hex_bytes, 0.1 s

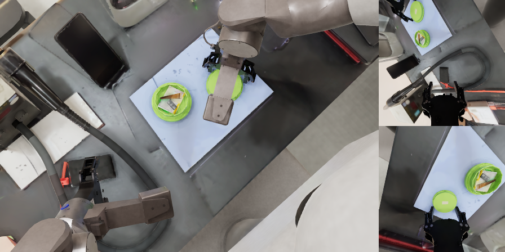R 82 1021 306, -1 100 0, -95 -1 30, 69. L -166 928 70, 2 91 42, 16 41 -90, 69. Camera 1041, 0 98 19, 100 0 0

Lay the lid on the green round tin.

80E7F88008008008001B680080080080080080000B
